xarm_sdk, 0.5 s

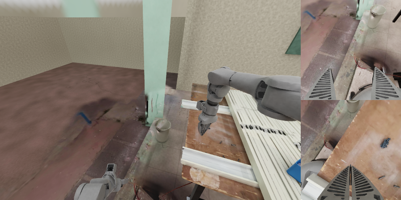R 590 -310 64, 1 1 -100, 27 -96 0, 2. L 423 230 -187, 49 -1 -87, 0 -100 1, 119. Base. Camera 50 26 670, 84 -1 -54, -1 -100 0
right.set_servo_cartesian([590.3, -310.5, 63.8, -179.8, -0.6, 15.4])
right.set_gripper_position(17)
left.set_servo_cartesian([423.0, 229.6, -187.3, 179.4, -29.0, 0.2])
left.set_gripper_position(844)
base.move(0.0, 0.0, 0.0)

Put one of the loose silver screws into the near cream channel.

right.set_servo_cartesian([511.7, -284.7, 63.2, -180.1, -1.2, 11.7])
right.set_gripper_position(0)
